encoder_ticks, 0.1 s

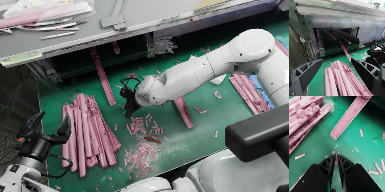R joints -4 -83 -25 -90 121 26 -37, 400 156 21, 33 37 -87, 75 -66 0, 5. L joints 101 -73 -150 -116 -2 38 -82, 360 409 215, 88 -39 -29, -40 -92 2, 90. Camera 49 200 796, 43 -15 -89, -33 -94 0
2008,1101,1769,1020,3429,2342,1623,5,3195,1219,343,724,2020,2485,1111,90

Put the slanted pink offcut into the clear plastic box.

2030,1115,1784,996,3449,2354,1613,0,3195,1219,343,724,2020,2485,1111,90
